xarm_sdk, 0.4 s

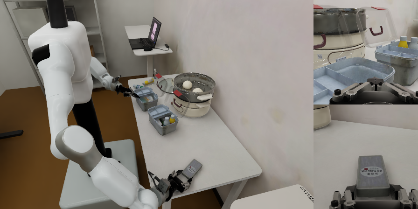R 517 -484 14, 76 51 -41, 56 -83 -1, 57. L 353 147 98, 79 -58 -20, -59 -81 -1, 0. Camera 268 -931 822, 16 79 -59, 98 -20 0
right.set_servo_cartesian([517.1, -483.9, 14.5, -178.7, -65.9, 32.7])
right.set_gripper_position(538)
left.set_servo_cartesian([352.5, 147.1, 97.7, -178.1, -78.7, -38.1])
left.set_gripper_position(0)

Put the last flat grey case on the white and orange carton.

right.set_servo_cartesian([516.2, -458.3, 81.8, -177.1, -67.3, 41.9])
right.set_gripper_position(419)
left.set_servo_cartesian([354.7, 147.7, 95.0, -178.0, -78.4, -38.0])
